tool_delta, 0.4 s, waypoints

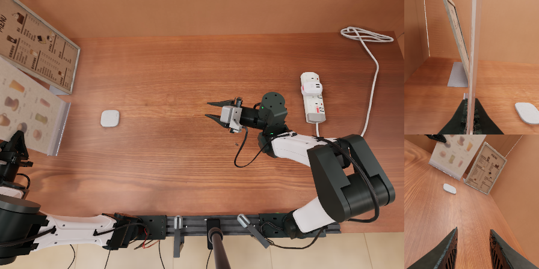R 17 615 275, -96 10 26, 17 -55 82, 33. L -554 619 196, 5 8 100, 100 -7 -5, 3. Camera 777, -1 95 30, 100 1 0

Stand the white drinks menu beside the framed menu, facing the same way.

R501500500500499500499 L508484494505501504497
